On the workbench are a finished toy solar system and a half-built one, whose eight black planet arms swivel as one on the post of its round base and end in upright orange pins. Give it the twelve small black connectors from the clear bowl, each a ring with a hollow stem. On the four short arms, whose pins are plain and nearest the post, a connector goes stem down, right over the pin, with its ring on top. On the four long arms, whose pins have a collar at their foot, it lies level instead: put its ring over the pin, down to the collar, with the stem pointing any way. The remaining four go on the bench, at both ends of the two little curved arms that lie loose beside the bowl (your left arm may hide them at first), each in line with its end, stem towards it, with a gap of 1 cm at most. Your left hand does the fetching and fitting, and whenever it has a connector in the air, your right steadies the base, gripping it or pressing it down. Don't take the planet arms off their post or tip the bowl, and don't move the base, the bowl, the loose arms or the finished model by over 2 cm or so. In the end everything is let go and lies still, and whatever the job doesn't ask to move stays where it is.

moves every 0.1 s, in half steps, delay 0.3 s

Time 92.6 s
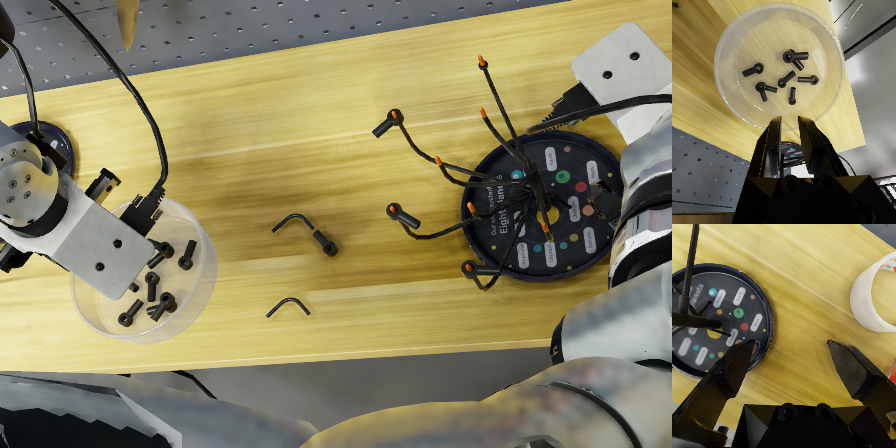C558 R504673338484587546589493544082e501606282 L395663334487599509438499422018e385587301

R502504495 L491500499
R503506492 L491500499
R502506495 L493500498
R502504495 L496500500
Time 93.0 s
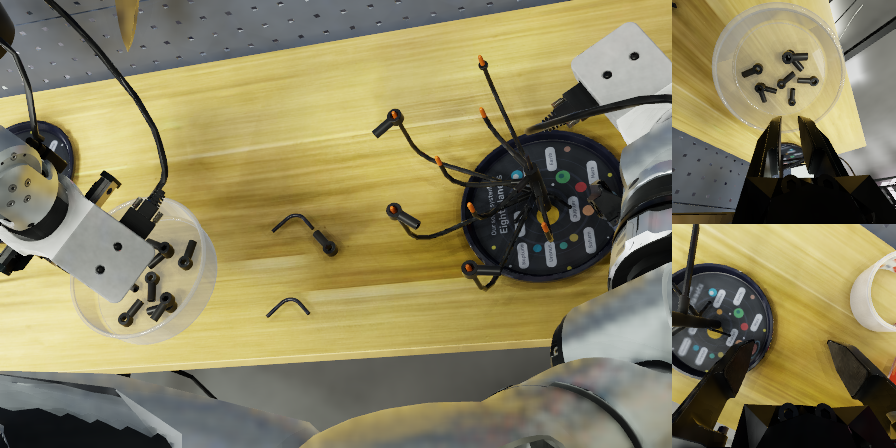C558 R504673338484587546590493544082e501606282 L395664333487599509438500422018e385587300

R503506492
R502504495
R502504495
R503506492 L499506498500502500505
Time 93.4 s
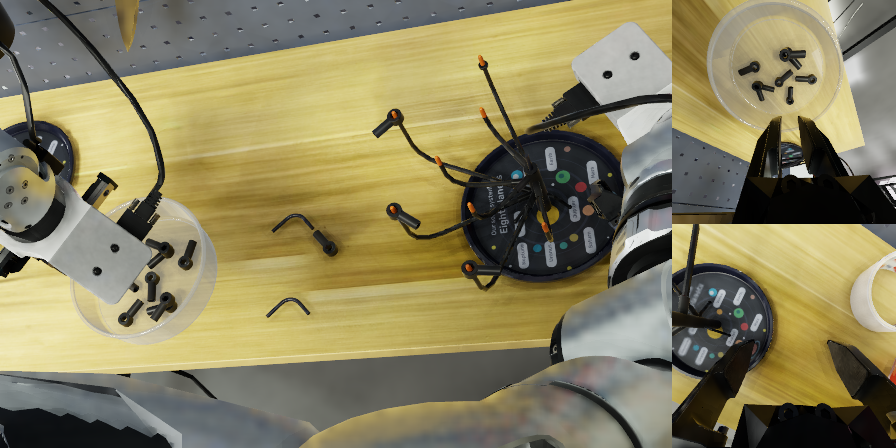C558 R504673338484587546589493544082e501606282 L394664333487599509438499422018e385587300

R504504494 L499512498500502500505
R502504495 L497524497
R502504495 L499534496500504500500
R502504493 L499538496
R502504495 L496536500
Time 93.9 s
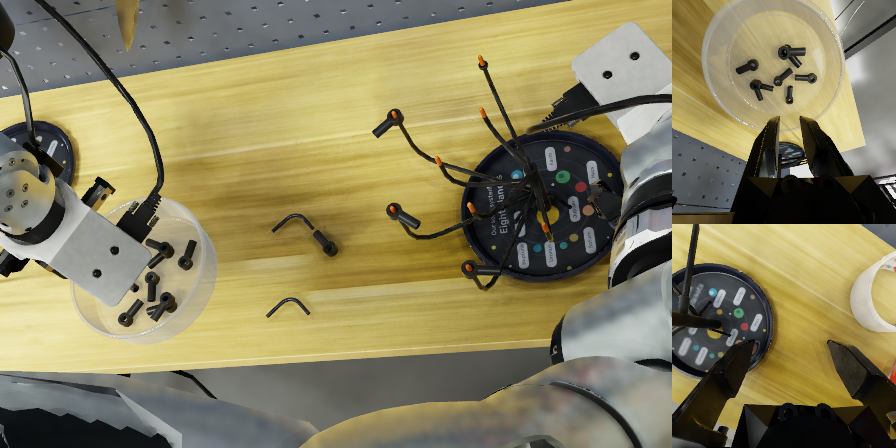C558 R504673338484587546589493544082e501606282 L394666333487599510438500422022e386588300

R502504495 L497528499
R502506495 L497520499
R502506495 L499512498
R504504494 L501508497
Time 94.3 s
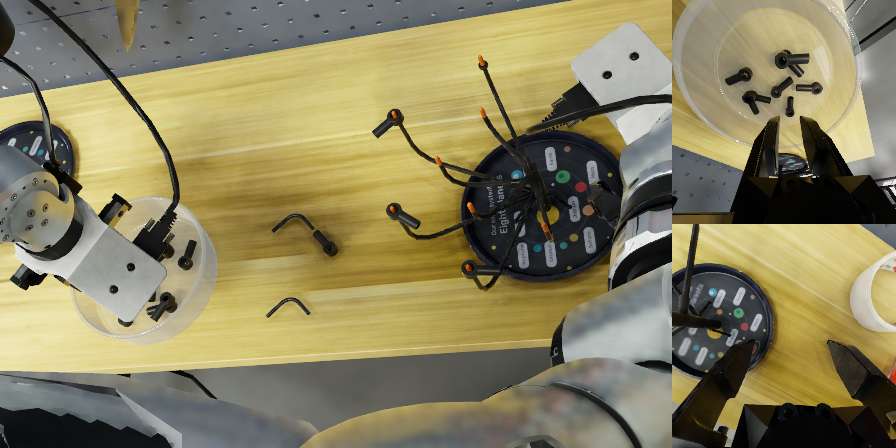C558 R504673338484587546590493544082e501606282 L394672333487599510437500423022e388592301

R503504492 L501504497
R502504495 L503504497
R502504495 L503502497
R504506494 L503502497
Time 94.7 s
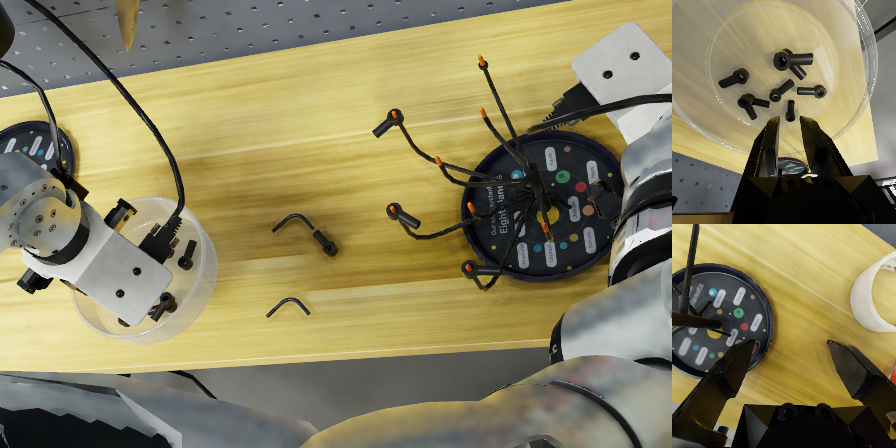C558 R504673338484587546589493544082e501606282 L393673333487599511437500422022e389593301

R502504495 L501502497497502499484
R502504495 L499502498500500500484
R502504495 L500500500500500500493
R504504494
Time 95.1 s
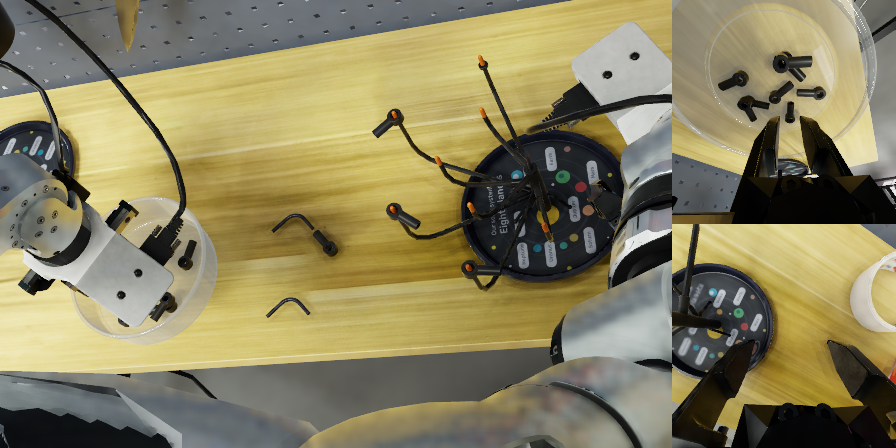C558 R504673338484587546589493544082e501606282 L394673333487599510437500423014e389593301

R504504494
R502504493
R502504495 L500496500
R502504495 L500492500
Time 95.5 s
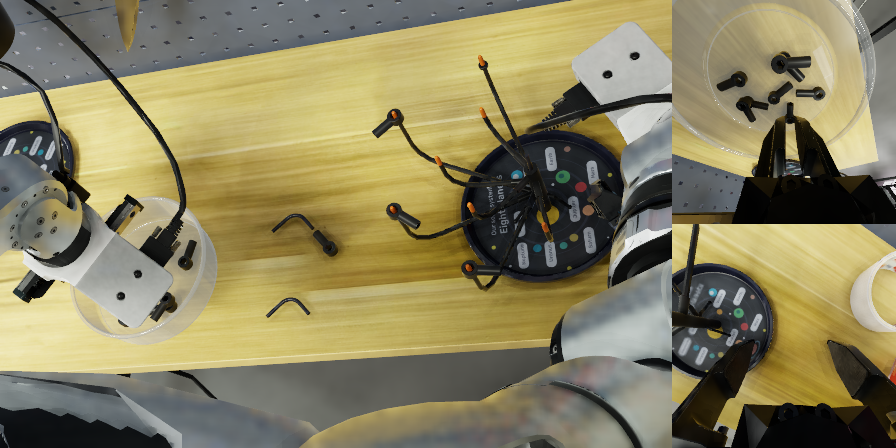C558 R504673338484587546590493544082e501606282 L394673333487599510437500423009e389593301

R502506495 L500480500
R502506495 L501466502
R502504493 L501456504
R502504495 L510452503
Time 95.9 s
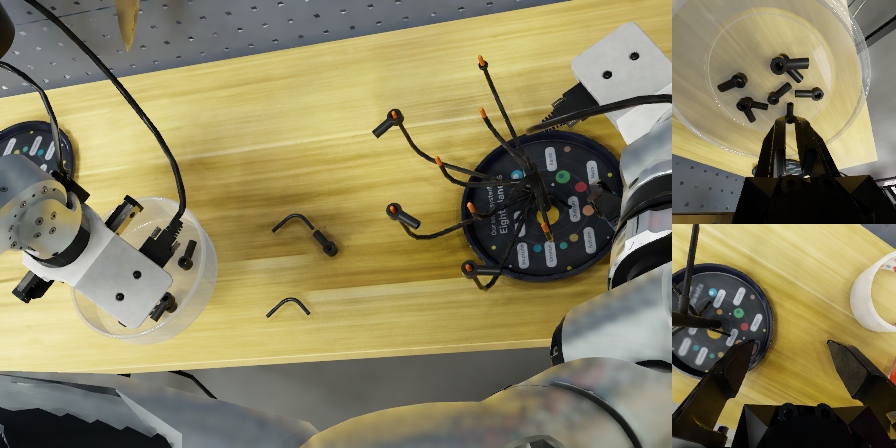C558 R504673338484587546590493544082e501606282 L393672332487599510436499423009e388592300

R502504495 L510462503
R504506494 L510472503
R504504494 L508484503
R502504495 L507490506
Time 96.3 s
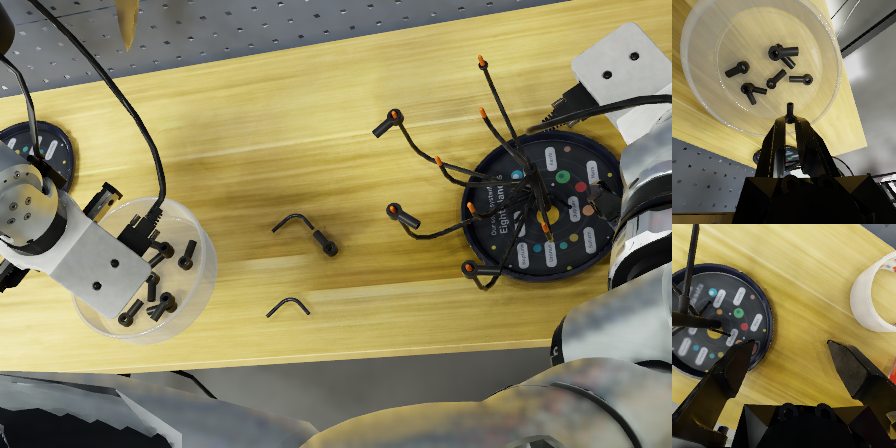C558 R504673338484587546590493544082e501606282 L392665332486598510436499423009e385588300

R502504493 L505494507
R504504494 L503496507
R502504495 L504496505
R502506493 L504496505
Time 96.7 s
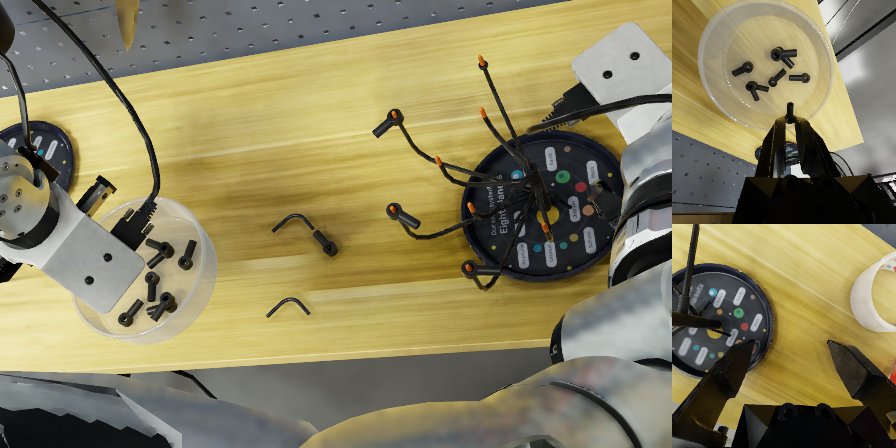C558 R504673338484587546590493544082e501606282 L393663332486599510436498423009e384586300

R502506495 L504496505
R502504495 L501498504
R503506492
R502504495
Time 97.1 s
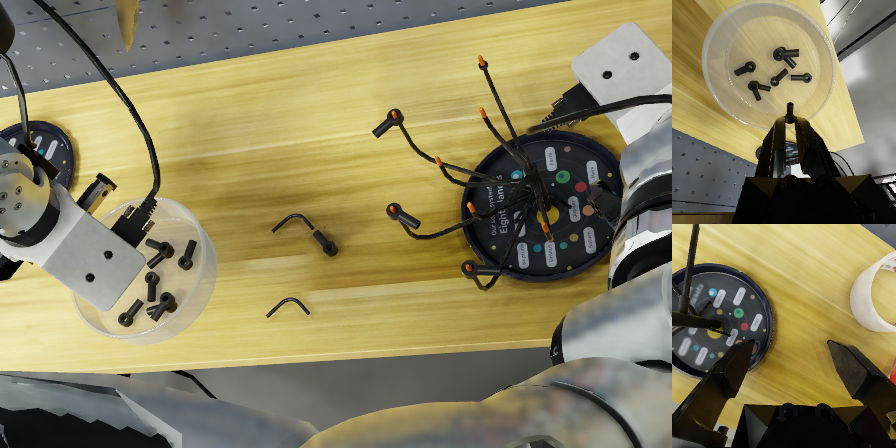C558 R504673338484587546590493544082e501606282 L394663333487599510436499423010e384586300

R504504494
R503504492 L503500497499496498500
R502504495 L509498495497492497500
R502504495 L520496486495482493500
